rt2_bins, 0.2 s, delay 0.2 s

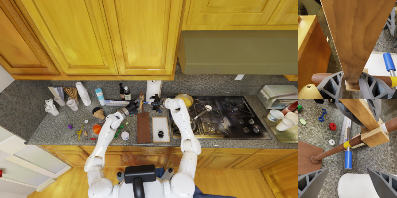R 657 -85 248, 57 59 -57, 71 0 71, 60. L 658 -5 291, 66 -75 2, 2 0 -100, 17. Camera -87 -37 1111, 67 -4 -74, -6 -100 -1

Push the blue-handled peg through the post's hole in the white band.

0 128 128 128 128 128 128 60 128 128 130 128 128 130 255
